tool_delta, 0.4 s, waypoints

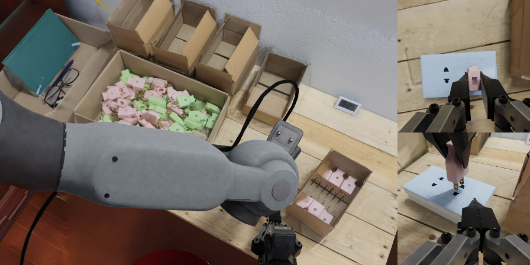R 152 798 210, 7 39 92, 100 0 -8, 0. L 137 761 243, 18 95 26, 82 0 -57, 12. Camera 837, 0 91 42, 100 0 0

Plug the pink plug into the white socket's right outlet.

R495501504500500500500 L500498502501499500488
